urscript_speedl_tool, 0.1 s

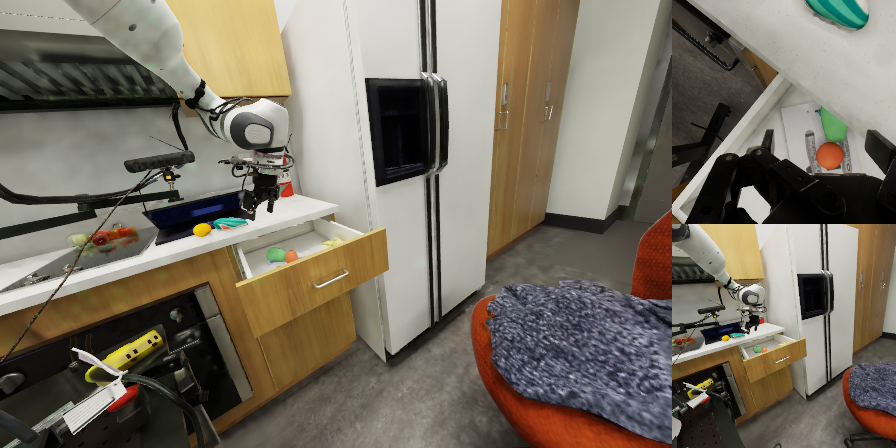R -283 161 694, -39 91 14, 36 1 93, 87. Camera 355, -5 31 95, 99 16 0

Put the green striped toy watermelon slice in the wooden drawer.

speedl(in_tool([0.110, 0.027, 0.030, 0.11, 0.22, -0.39]), a=5)
rq_move(1)
